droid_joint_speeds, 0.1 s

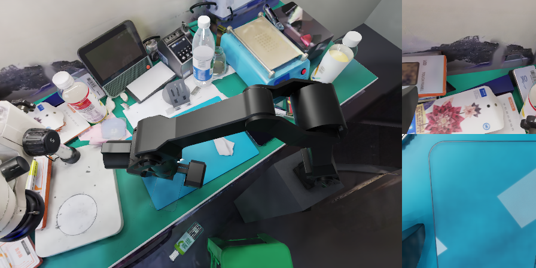R joints 65 118 85 -56 0 102, 164 36 15, 0 0 -100, -62 -79 0, 81. L joints -1 69 77 -43 -1 0, 356 305 315, 83 0 -56, -1 -100 -2, 86. Camera 1 24 595, 37 -19 -91, -44 -90 0

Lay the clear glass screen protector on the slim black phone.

[0.00, 0.00, 0.00, 0.00, 0.00, 0.00, 0.11, 0.00, 0.00, 0.00, 0.00, 0.00, 0.00, 0.00]
